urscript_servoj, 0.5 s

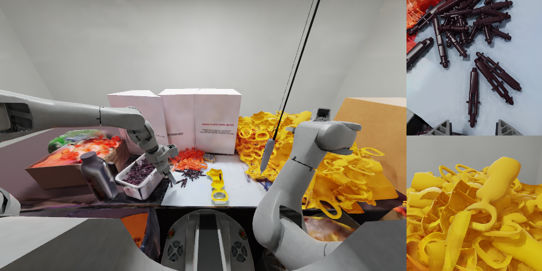R joints -64 16 17 -141 -76 -75 53, 318 -491 308, 83 -45 -34, -48 -88 0, 119. L joints -16 63 115 -114 -82 59 -6, 226 199 48, 16 -21 -97, -80 -59 0, 38. Base. Camera -241 24 573, 89 0 -46, 1 -100 0
servoj([-1.1193, 0.2877, 0.3041, -2.4633, -1.3290, -1.3156, 0.9226]) # right
rq_move(3) # right
servoj([-0.2861, 1.1026, 1.9991, -1.9965, -1.4352, 1.0327, -0.0987]) # left
rq_move(174) # left
set_base([0.000, 0.000, 0.0000])

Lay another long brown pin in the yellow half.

servoj([-0.2727, 0.9668, 1.9834, -1.8851, -1.4817, 1.0869, -0.0917]) # left
rq_move(192) # left
set_base([0.000, 0.000, 0.0005])
